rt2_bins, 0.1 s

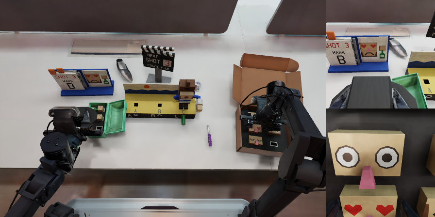R 336 -382 55, 0 0 -100, -13 -99 0, 62. L 308 252 232, 95 -1 -31, 0 -100 4, 36. Camera -2 -3 876, 46 -1 -89, 0 -100 1

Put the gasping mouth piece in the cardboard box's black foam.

0 128 129 134 128 127 128 71 128 128 128 128 128 128 169
